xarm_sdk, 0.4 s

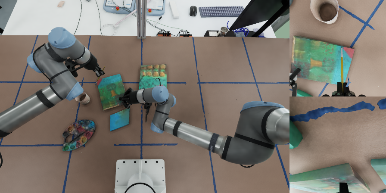R 465 123 34, 14 74 -66, -98 18 0, 0. L 591 225 143, 11 -19 -98, 87 49 0, 5. Camera 194 -4 829, 34 -2 -94, -1 -100 2
right.set_servo_cartesian([465.4, 122.6, 34.3, -179.9, 48.5, -100.5])
right.set_gripper_position(0)
left.set_servo_cartesian([591.2, 225.4, 143.0, 179.9, 12.7, 119.6])
left.set_gripper_position(45)

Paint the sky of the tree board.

right.set_servo_cartesian([464.4, 121.5, 30.6, -180.1, 47.9, -100.6])
right.set_gripper_position(2)
left.set_servo_cartesian([593.8, 222.4, 133.3, 179.9, 12.8, 119.6])
left.set_gripper_position(0)
